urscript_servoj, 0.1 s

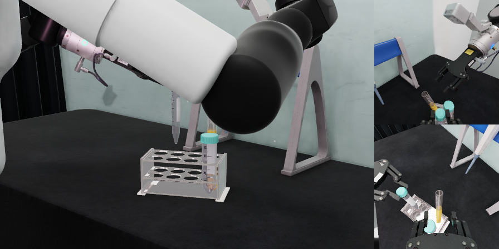R joints 43 46 -39 -86 32 40 57, 507 -122 193, 26 76 -60, 91 -40 -11, 45. L joints -22 29 36 -120 -45 52 6, 452 -42 215, 60 -68 -43, -75 -66 0, 21. Camera -383 -840 410, 72 66 -23, 68 -74 1
servoj([0.7568, 0.7950, -0.6794, -1.5071, 0.5586, 0.6971, 0.9873]) # right
rq_move(93) # right
servoj([-0.3859, 0.5076, 0.6248, -2.0857, -0.7839, 0.9115, 0.1103]) # left
rq_move(180) # left

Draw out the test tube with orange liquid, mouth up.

rq_move(90) # right
servoj([-0.4223, 0.3969, 0.7046, -2.0220, -0.7457, 0.9134, 0.1630]) # left
rq_move(215) # left
